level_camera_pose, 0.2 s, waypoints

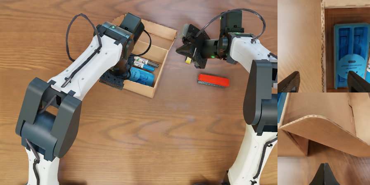R 157 853 434, -74 63 24, 33 2 95, 0. L -41 826 328, -2 100 2, 36 -1 93, 54. Camera 914, 3 95 32, 100 -3 0
R539713358426563524533502595000 L490707332498600502536499593054

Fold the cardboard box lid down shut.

L490705332501600503535497594055
